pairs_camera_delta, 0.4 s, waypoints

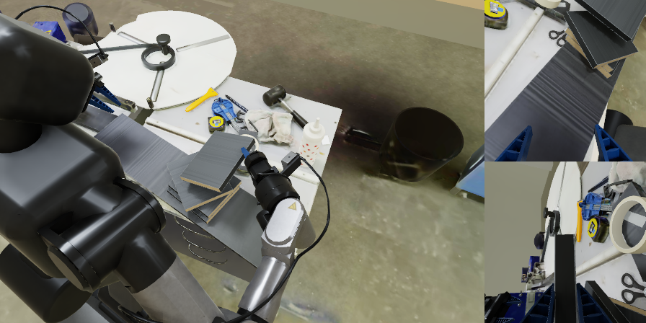R 7 -23 891, -37 -58 72, 31 66 69, 18. L -393 -168 963, 74 59 32, -4 52 -85, 53. Camera 926, 0 -53 -85

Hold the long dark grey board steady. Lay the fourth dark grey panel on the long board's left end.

R: position x=-138 y=-68 z=+43 rotation rx=+0.1 ry=-2.9 rz=-6.6 grip=-18 | L: rotation rx=+0.1 ry=+0.0 rz=+0.0 grip=-1
